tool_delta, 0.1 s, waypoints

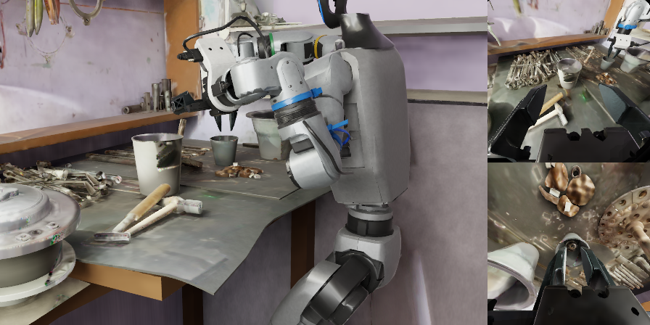R -45 172 1240, 3 100 0, -98 3 -20, 22. L -77 82 862, -53 27 81, 83 -7 56, 82. Camera 272, 0 21 98, 100 1 0

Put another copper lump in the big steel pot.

R526507499498498457499 L500500500500500500501
